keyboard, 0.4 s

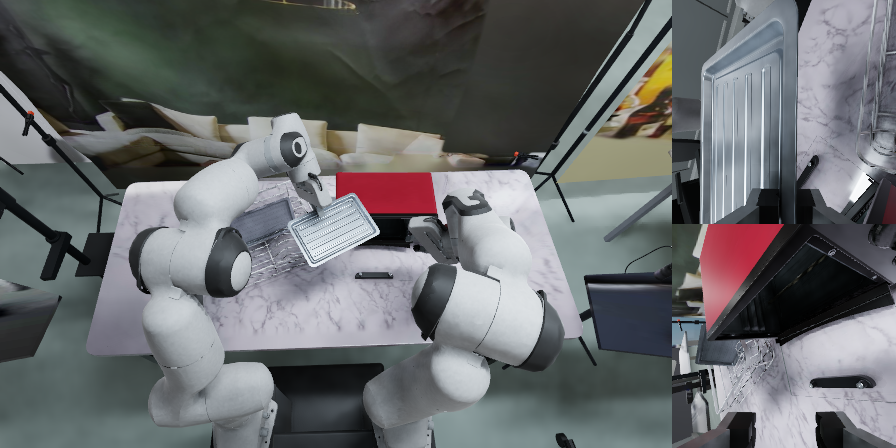R 226 1029 526, -75 63 19, 60 77 -21, 33. L -53 955 593, 31 75 -58, -40 66 64, 7. Camera 1241, 0 87 50, 100 0 0

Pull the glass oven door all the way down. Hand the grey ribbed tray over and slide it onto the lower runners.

R> a1 r37 w13 i7 q6 j2 z2 L> d23 f4 s9 k3 q1 l1 x7
